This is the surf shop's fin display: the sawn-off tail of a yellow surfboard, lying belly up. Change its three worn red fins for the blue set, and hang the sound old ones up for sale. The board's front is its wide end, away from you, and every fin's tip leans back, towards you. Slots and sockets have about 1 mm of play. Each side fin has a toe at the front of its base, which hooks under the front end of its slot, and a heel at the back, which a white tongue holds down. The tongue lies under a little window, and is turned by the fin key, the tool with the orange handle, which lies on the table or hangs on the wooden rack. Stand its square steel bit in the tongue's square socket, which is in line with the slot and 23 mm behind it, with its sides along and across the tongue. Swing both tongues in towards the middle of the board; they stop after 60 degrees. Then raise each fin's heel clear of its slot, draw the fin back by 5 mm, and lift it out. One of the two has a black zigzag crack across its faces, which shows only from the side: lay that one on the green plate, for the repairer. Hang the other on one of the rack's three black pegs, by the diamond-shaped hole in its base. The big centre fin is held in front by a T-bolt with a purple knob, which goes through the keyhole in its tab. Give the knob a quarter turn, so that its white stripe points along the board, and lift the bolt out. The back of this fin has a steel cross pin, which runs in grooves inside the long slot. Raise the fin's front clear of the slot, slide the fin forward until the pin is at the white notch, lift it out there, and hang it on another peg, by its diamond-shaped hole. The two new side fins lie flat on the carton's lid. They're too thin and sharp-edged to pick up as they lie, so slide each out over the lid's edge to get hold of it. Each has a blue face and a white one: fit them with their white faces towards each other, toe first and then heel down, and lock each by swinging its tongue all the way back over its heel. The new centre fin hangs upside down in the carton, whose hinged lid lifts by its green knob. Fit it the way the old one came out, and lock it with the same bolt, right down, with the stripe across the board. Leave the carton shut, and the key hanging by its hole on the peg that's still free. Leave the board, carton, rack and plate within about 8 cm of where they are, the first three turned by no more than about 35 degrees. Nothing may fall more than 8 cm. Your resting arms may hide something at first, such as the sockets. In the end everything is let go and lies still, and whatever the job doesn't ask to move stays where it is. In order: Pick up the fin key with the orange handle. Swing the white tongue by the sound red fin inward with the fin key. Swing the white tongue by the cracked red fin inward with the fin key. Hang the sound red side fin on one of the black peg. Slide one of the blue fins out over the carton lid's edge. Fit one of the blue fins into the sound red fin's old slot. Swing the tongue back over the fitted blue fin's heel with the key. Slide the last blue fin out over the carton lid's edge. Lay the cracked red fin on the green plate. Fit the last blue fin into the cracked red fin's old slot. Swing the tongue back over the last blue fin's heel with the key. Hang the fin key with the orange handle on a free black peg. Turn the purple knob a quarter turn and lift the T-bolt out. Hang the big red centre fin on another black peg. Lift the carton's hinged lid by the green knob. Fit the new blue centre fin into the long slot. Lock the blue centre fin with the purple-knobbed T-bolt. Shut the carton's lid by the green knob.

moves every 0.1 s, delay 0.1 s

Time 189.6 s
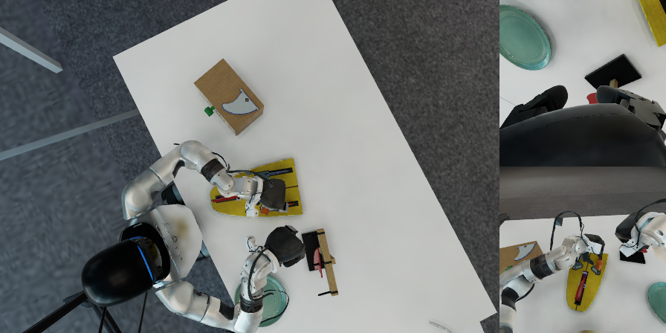C588 R527713200516591462552525582030e499702157 L515733229483588456594501466041e460709266

L502498498
L501498499
L501498499
L500502496
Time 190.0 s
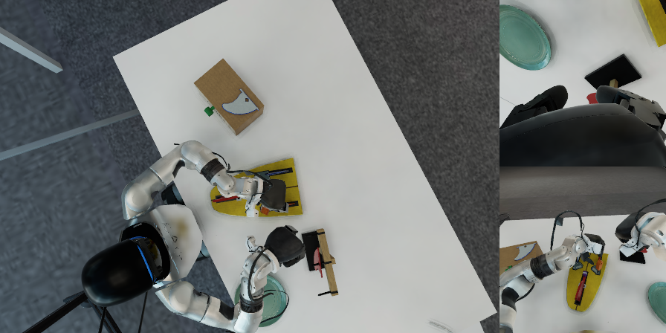C588 R527713200516591462552525582030e499702157 L515733229483588456594501465041e461709266

L500507494
L499510492
L499510493
L499508494
L500504496
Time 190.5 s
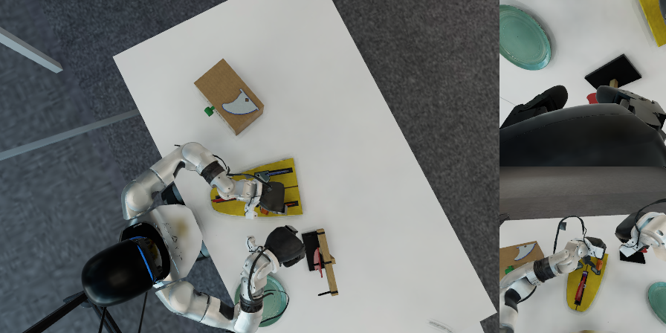C588 R527713200516591462552525582030e499702157 L514736227483588456594501465041e460711265

L500504496
L500505495
L500507494
L500506495
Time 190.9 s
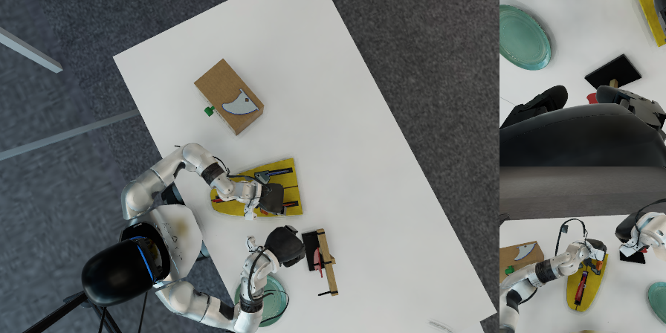C588 R527713200516591462552525582030e499702157 L514738226483588456594501465041e460712265

L500503497
L500501498
L501500498501500499460
L501500498501500499460
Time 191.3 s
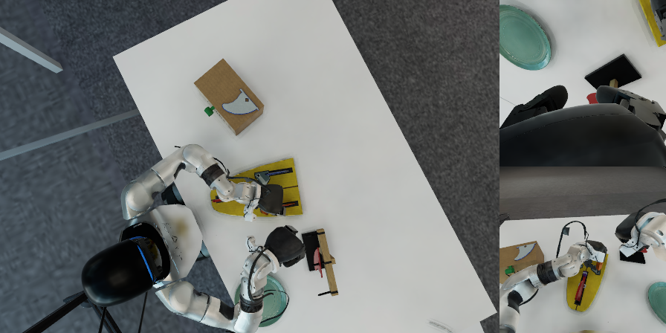C588 R527713200516591462552525582030e499702157 L514739225483589457594501465037e460713264

L501499498501501499470
L501499499501501499481
L501499498501501499481
L501499499501501499481
L501499499
L500499499
hold
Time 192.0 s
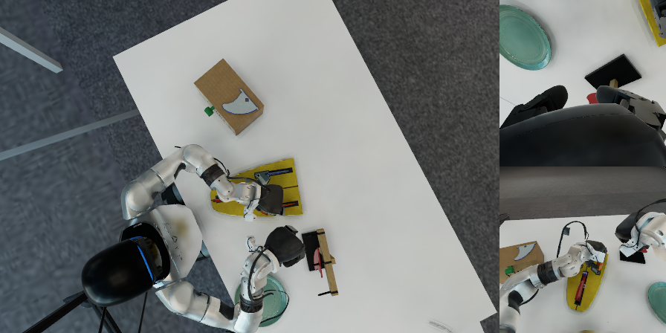C588 R527713200516591462552525582030e499702157 L514739225483588457594501465023e460712264

hold
L501496500500500500490
L502493500499500501490
L502488500
L502485500
L502483499
L501482499
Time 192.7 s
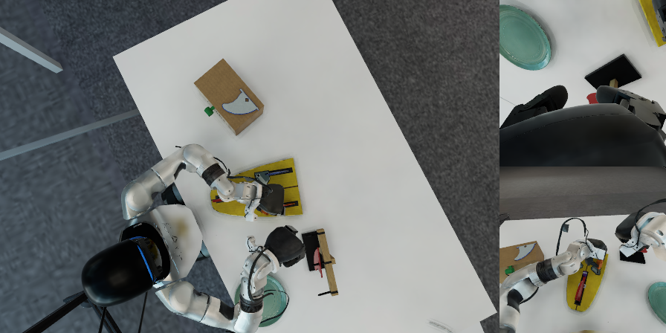C588 R527713200516591462552525582030e499702157 L514736225482588456594502465023e461711264

L501481498
L501480499
L497478510496501501490
L494477522493500503490
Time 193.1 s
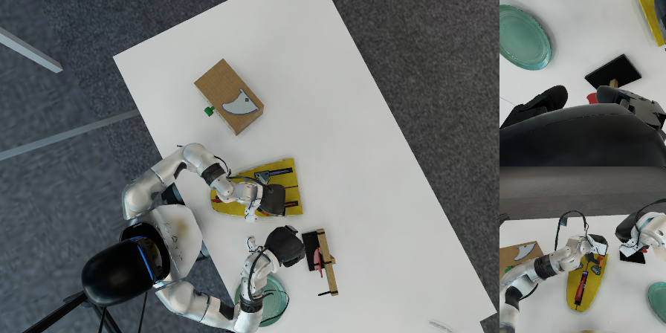C588 R527713200516591462552525582030e499702157 L514731226482588456594502465023e461708265

L491480532490500505490
L489485533489501506490
L490488533489501506490
L490491534488501506490
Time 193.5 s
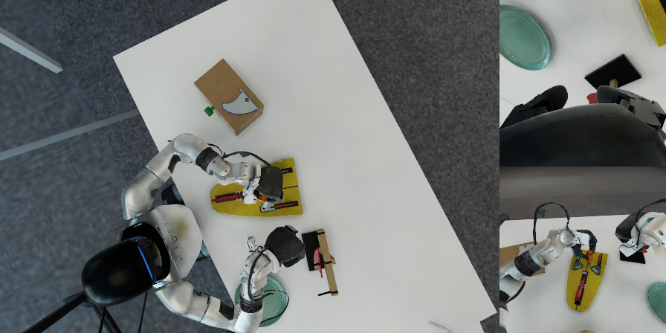C588 R527713200516591462552525582030e499702157 L511726238477582447594505467023e456707271

L490494535488502506490
L490496536488501506490
L490499535488501505490
L490503535488501505490
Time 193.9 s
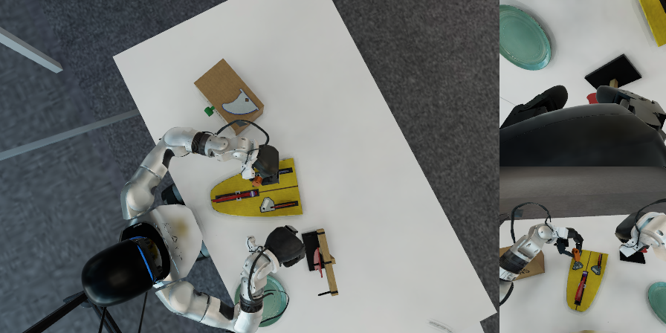C588 R527713200516591462552525582030e499702157 L507725250470572437594509466023e450707275

L490504533489501505490
L494502523492501503490
L495503519494500502490
L495505516494500502490
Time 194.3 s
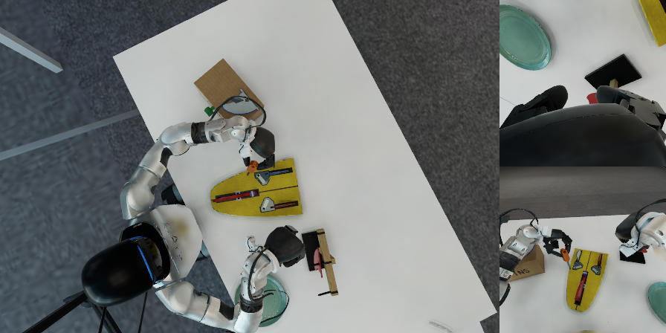C588 R527713200516591462552525582031e499702157 L504728261466563430593511465023e449707276

L496505514494501502490
L497504511494501501490
L498502509495501501490
L499500507496501500490
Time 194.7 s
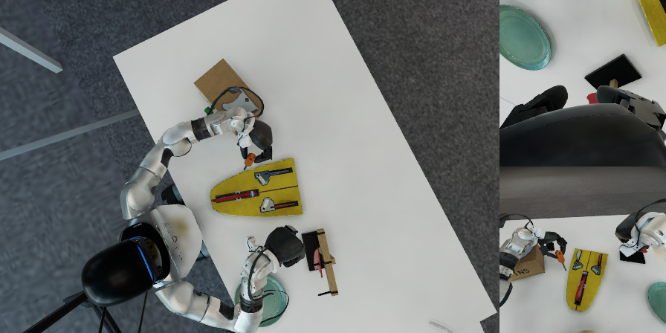C588 R527713200516591462552525582031e499702157 L502731266464558427593513465023e449707276

L499499506497501500490
L499500505497501499490
L499499505497501499490
L500499504497501499490
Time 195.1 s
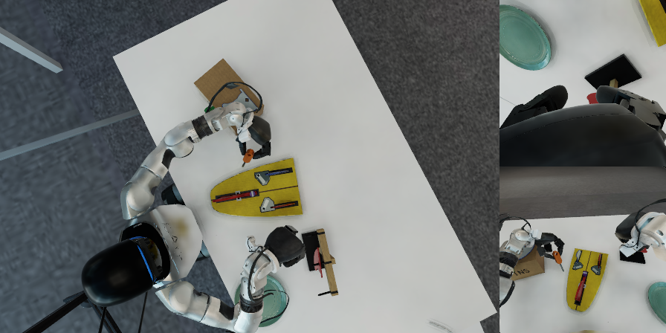C588 R527713200516591462552525582031e499702157 L501732269463555425593514465023e451707275

L501497502
L502497500
L502496498
L502495498
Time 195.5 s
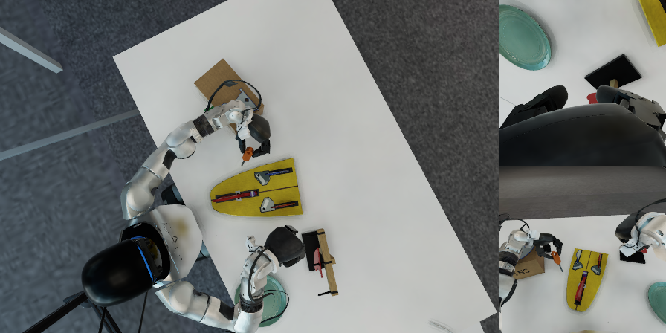C588 R527713200516591462552525582031e499702157 L500733271463554424593513465023e452707274

L502495498
L501496499
L502496499
L502496499
L501496499
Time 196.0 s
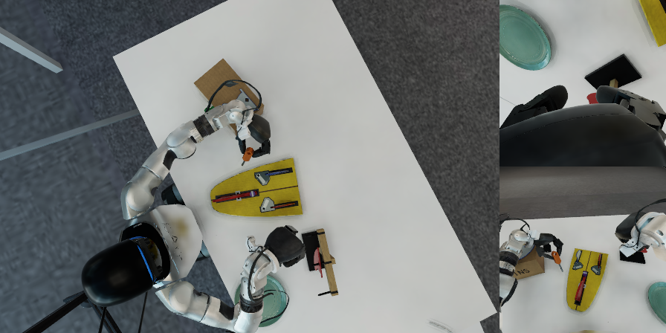C588 R527713200516591462552525582031e499702157 L500733270463554424592513464023e453706274

L502496498
L502496497
L501496498
L502496498
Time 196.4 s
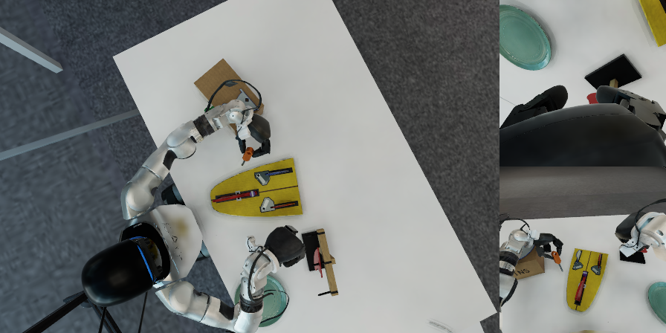C588 R527713200516591462552525582031e499702157 L500733270463554424592513464023e453706274

L501497499
L501497499
L502496498
L502497499
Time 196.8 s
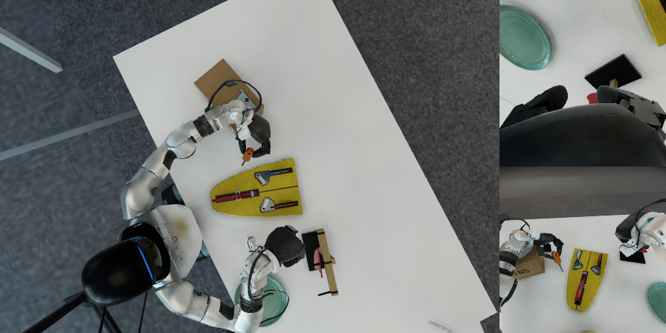C588 R527713200516591462552525582031e499702157 L500733270463554424592513464023e453707274

L501497499
L501497499
L502496498
L502497499
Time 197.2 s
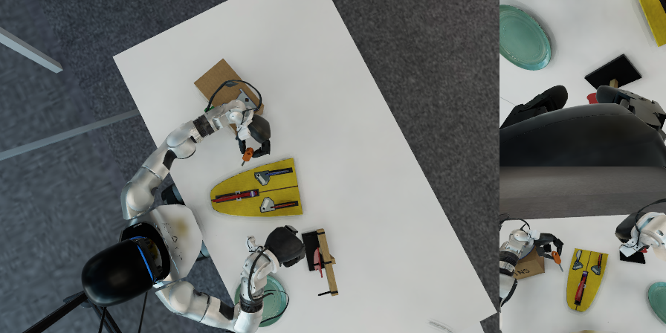C588 R527713200516591462552525582031e499702157 L500733270463554424592513464023e452707274

L502497499
L502496498
L502496498
L502495498
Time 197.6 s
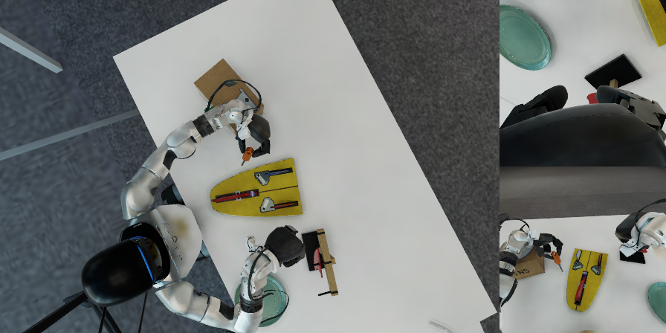C588 R527713200516591462552525582031e499702157 L500733270463554424592513464023e452707274

L502496498
L502496498
L502496498
L502496499
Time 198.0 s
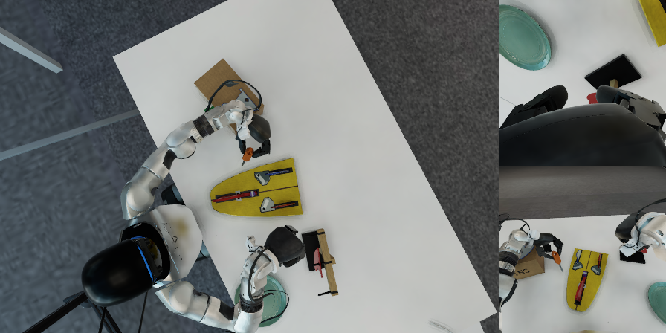C588 R527713200516591462552525582031e499702157 L500733270463554424592513464023e452707274

L502496499
L501497499
L501497498
L501497498
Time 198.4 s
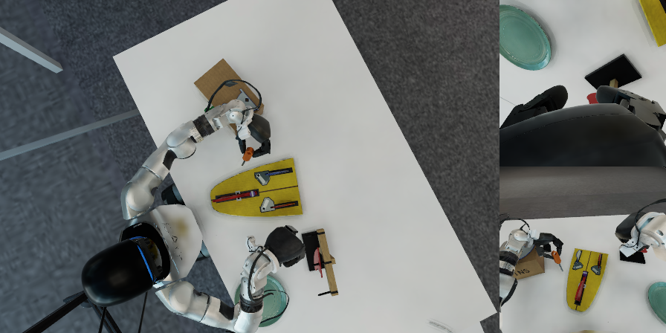C588 R527713200516591462552525582031e499702157 L500732270463554424592513464023e453706274

L501498499
hold
hold
L501498499
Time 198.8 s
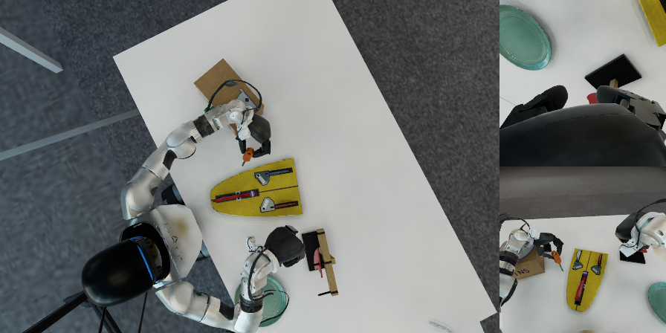C588 R527713200516591462552525582031e499702157 L501732270463554424592513464023e453706274

L501498499
L505498492504506495490
L509499486508512491490
L511500481511516488490
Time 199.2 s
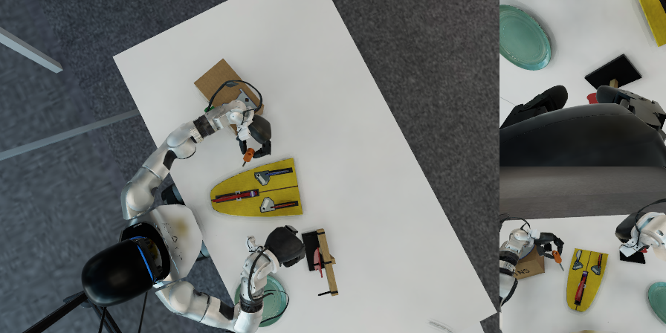C588 R527713200516591462552525582031e499702157 L501732269463556426592510461023e453706274

L510502480512517488490
L509503481513517488490
L509502480513518488490
L509503481513518488490
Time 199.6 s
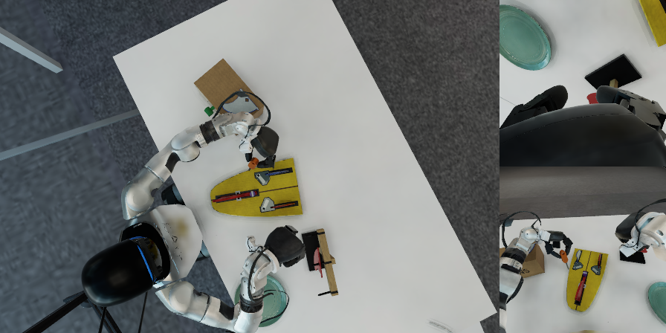C588 R527713200516591462552525582031e499702157 L505732262459570442583504445023e456706271

L507504482511517488490
L505504488508512492490
L503503491507510493490
L504502491507509494490
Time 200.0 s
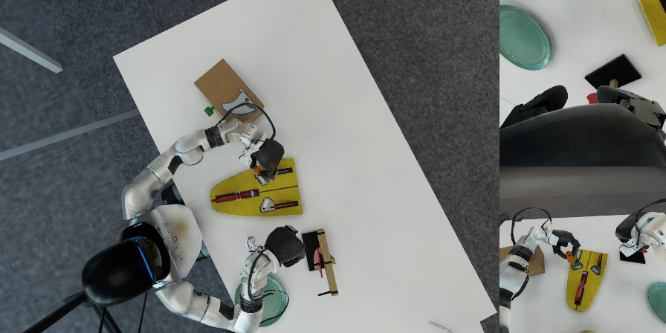C588 R527713200516591462552525582031e499702157 L508733257460581458573501432023e459706269

L503503490507509494490
L504502490506508494490
L502501494504506496490
L501504496502504498490
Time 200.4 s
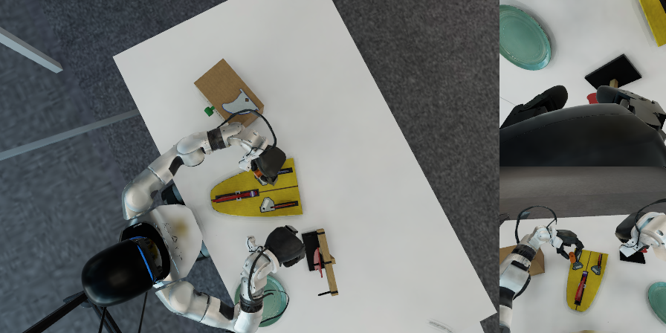C588 R527713200516591462552525582031e499702157 L509734254462586467567501425023e460706268

L501506498
L501507498
L501504499
hold
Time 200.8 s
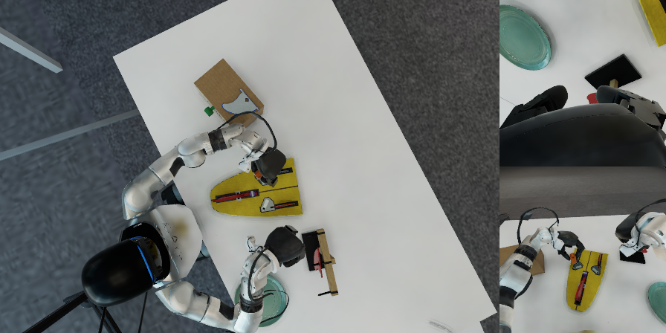C588 R527713200516591462552525582031e499702157 L509736253462587469565501424023e460706268

hold
hold
hold
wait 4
L500502500
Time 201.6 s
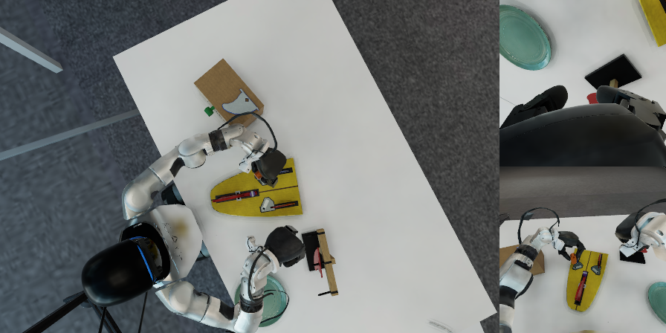C588 R527713200516591462552525582031e499702157 L509736253462587469565501424023e461706267

L500505499
L500506499
L500506500
L499506501
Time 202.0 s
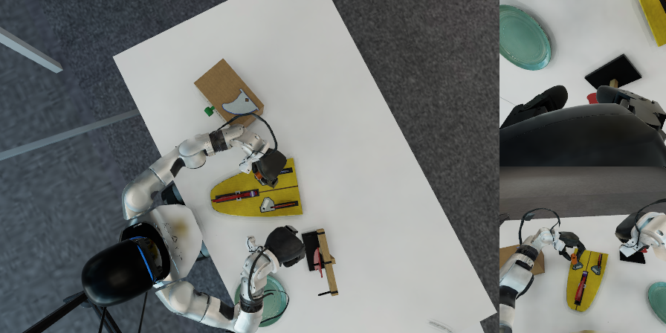C588 R527713200516591462552525582031e499702157 L509737253463587469565501424023e461706267

L499506501
L499506500
L498507500
L498505499
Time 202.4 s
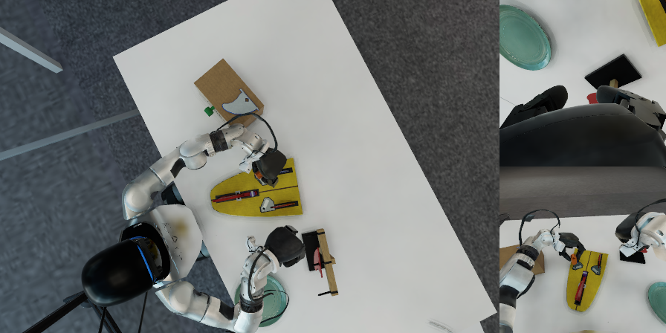C588 R527713200516591462552525582031e499702157 L510738253463588469565501424023e461706267

L498504499
L498503499
L498503499
L498503499
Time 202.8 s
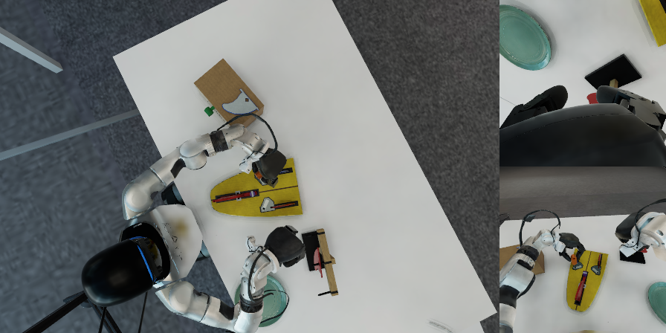C588 R527713200516591462552525582031e499702157 L509739253463588470565501424023e461706266

L498503500
L498503500
L499503500
L499503500
L498503500
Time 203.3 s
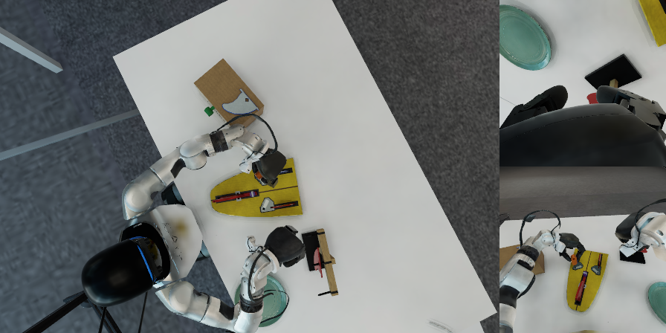C588 R527713200516591462552525582031e499702157 L509739253463588469565501424023e461706266

L498502500
hold
L499502500
L499502500
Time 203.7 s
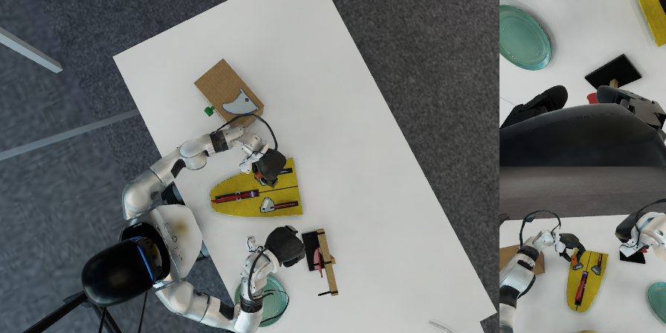C588 R527713200516591462552525582031e499702157 L509739253463588470565501424023e462706266

L499502500
hold
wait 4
L499501500500492500490
L500500500500485500490
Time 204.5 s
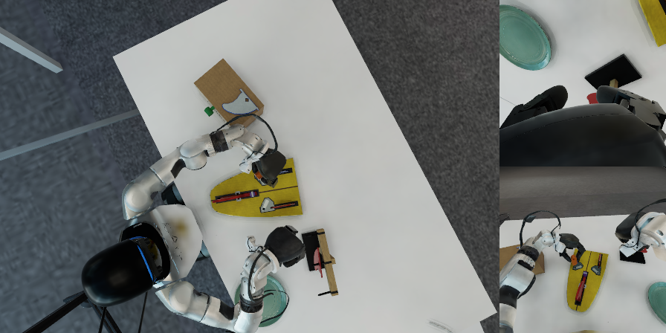C588 R527713200516591462552525582031e499702157 L509739253463588469565501424023e460707267

L500499500501479500490
L501499500501477501490
L501499500501477500490
L501499501500477500490
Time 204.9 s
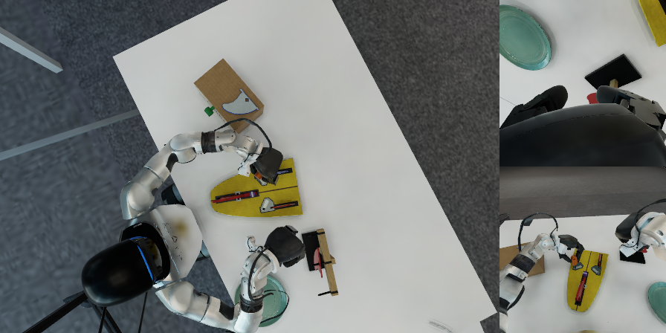C588 R527713200516591462552525582031e499702157 L509739253471588462581501441023e452712272

L501499501500477500490
L501499501500477499490
L500499501500477499490
L500499502500476499490
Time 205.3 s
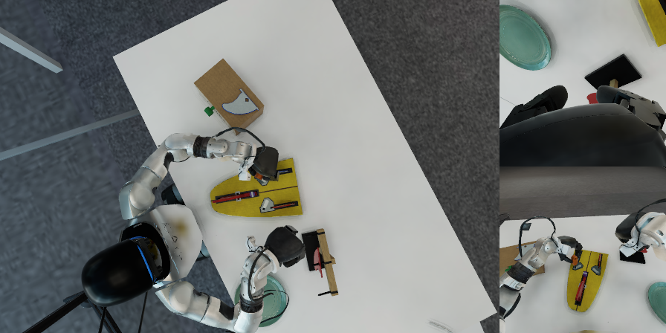C588 R527713200516591462552525582031e499702157 L509739253481588456593502463023e448716272

L500500503500476499490
L500500503500476499490
L500500503500477499490
L500500503501476499490
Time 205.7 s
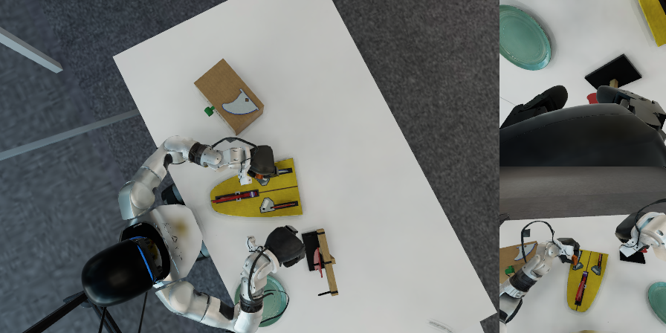C588 R527713200516591462552525582031e499702157 L509739253493588452599502489023e447719271

L500500504501476499490
L499500505501475500490
L499500505501476500490
L499500505501476500490
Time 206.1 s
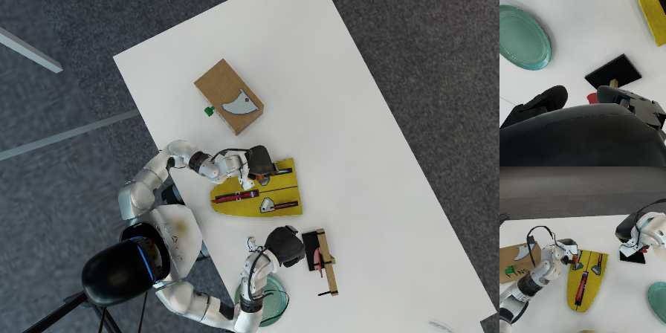C588 R527713200516591462552525582031e499702157 L509739252505588452599502515023e449721268

L498500505501476499490
L498500505501475499490
L498500505501483499490
L499500505501490499490
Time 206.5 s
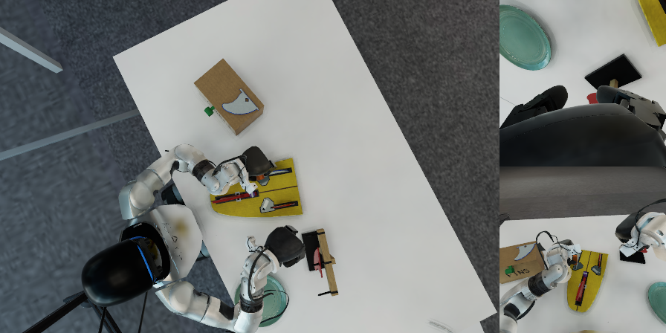C588 R527713200516591462552525582031e499702157 L509739252516588455592503539023e453721265

L500500506502496499490
L500500505502497499490
L500500505501497499490
L500500505501497499490
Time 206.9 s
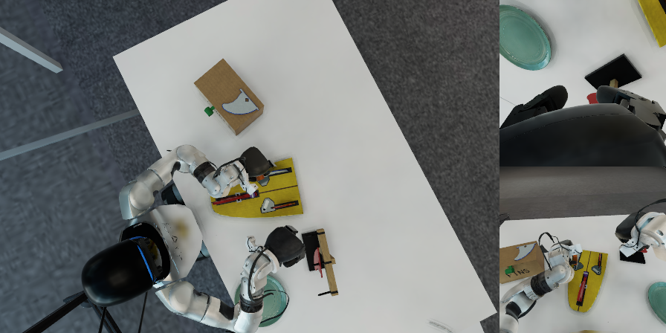C588 R527713200516591462552525582031e499702157 L509739252518588456591503542023e454721265

L500500505501497499490
L500500505501497499490
L500500505501497499490
L500500505501497499490
L500500505501498499490
L500499505
L500499505
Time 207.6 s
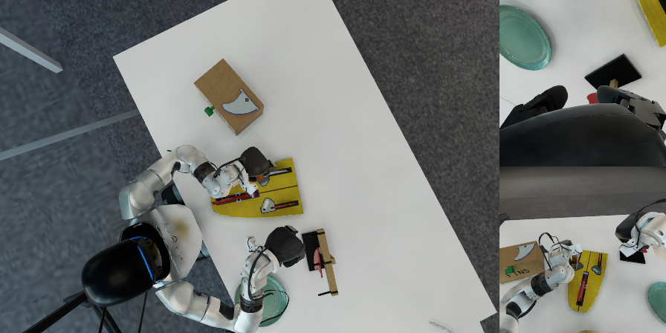C588 R527713200516591462552525582031e499702157 L508739252518588456590503543023e454721265

L500500505
L499500504501505499490
L499500504501511499490
L499500503501517499490
L499500502501519500490
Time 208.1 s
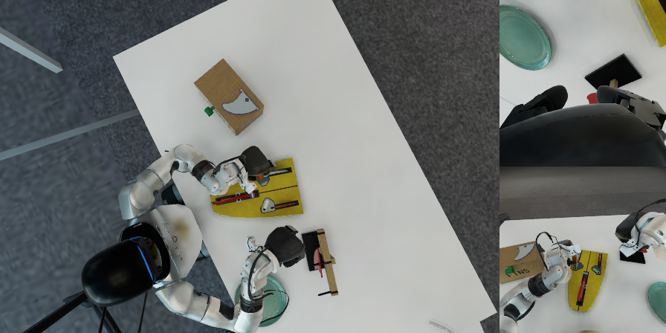C588 R527713200516591462552525582031e499702157 L508739253515588455594502535023e452721265

L499500501500519500490
L498500500500519500490
L498500500500513500490
L498500501500506500490
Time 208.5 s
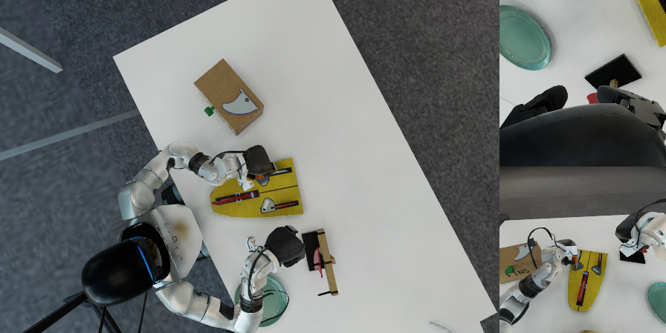C588 R527713200516591462552525582031e499702157 L508739253506588454599501514023e448722268

hold
hold
hold
hold
hold
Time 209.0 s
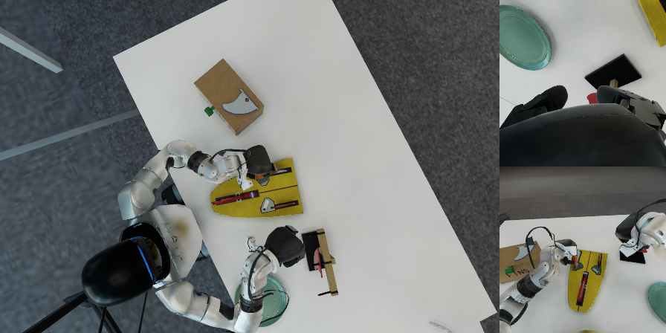C588 R527713200516591462552525582031e499702157 L508739253504588453599501511023e447722268

hold
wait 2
L500500499500500500514
L500500499500500500514
L500500499500501500512
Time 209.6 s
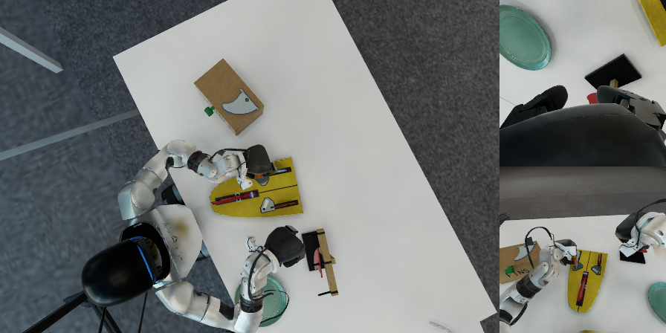C588 R527713200516591462552525582031e499702157 L508739253504588453599501511023e447722269

L501500500500501500507
L502499499500501499506
L502499499500500499505
L502498499500500499505
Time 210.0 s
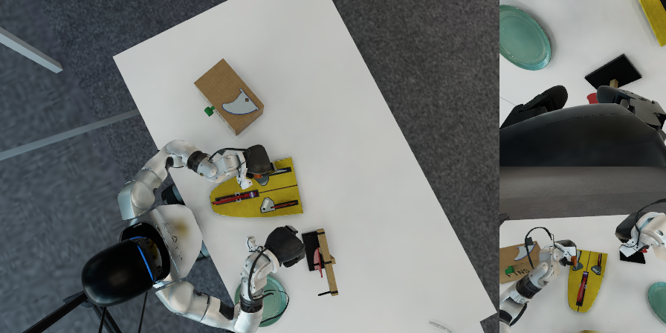C588 R527713200516591462552525582031e499702157 L507740253503588453599502511026e447722269

L502498499500500499505
L502499499500500499505
L502499499500500499505
L502498499500500499505
L502498499500500499505
L502498499500500499505
L502498499
L502498499
L502499499
L502499499
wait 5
R498506507502493498500 L500495502500500499507
R497513514504487495500 L500491504500500500507
R495517520504482493500 L499485508500500500515
